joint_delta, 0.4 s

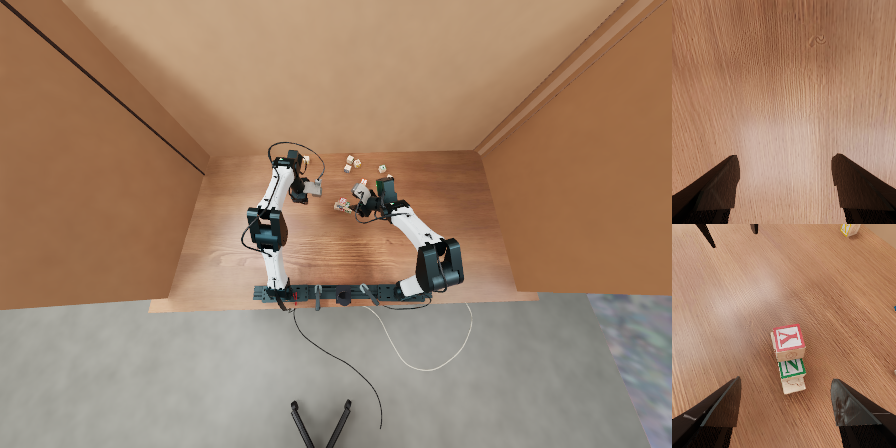R joints 16 97 61 -15 -33 -32, 384 -54 140, 37 65 -66, 86 -50 -2, 61. L joints -8 127 112 -75 11 87, 428 169 103, -1 -20 -98, -100 6 0, 61. Camera 27 36 906, 32 -1 -95, -1 -100 1

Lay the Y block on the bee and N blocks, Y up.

R494477479495518510501 L500500500500500500501
